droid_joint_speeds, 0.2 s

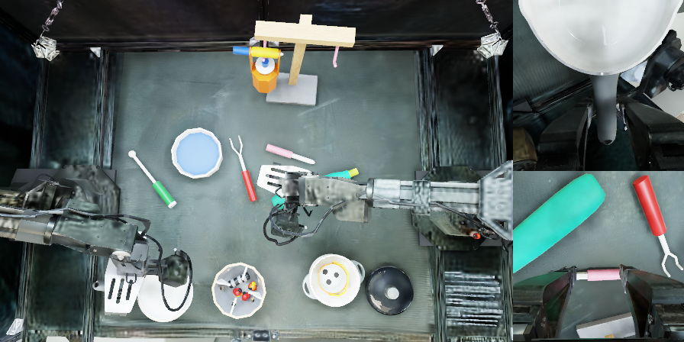R joints -5 12 14 -11 55 -74, 73 -53 80, 18 13 -98, 23 96 17, 42. L joints -13 -12 36 -35 82 -2, -168 288 156, -51 32 -80, -85 -5 52, 24. Camera -3 -5 843, 11 3 -99, 1 -100 -3

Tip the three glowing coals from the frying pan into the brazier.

[0.18, 0.27, -0.27, -0.41, 0.13, -0.09, 0.36, -0.22, -0.17, 0.21, 0.63, -0.41, -0.20, 1.00]
